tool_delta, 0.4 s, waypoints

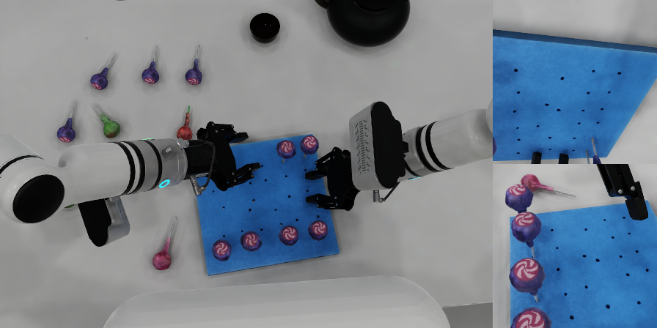R 102 750 223, -59 81 1, 1 -1 100, 31. L -2 677 251, 63 70 34, -37 -13 92, 40. Camera 774, 0 94 33, 100 0 0

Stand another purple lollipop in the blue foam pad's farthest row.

R496498501500499500499 L559526438489520573507
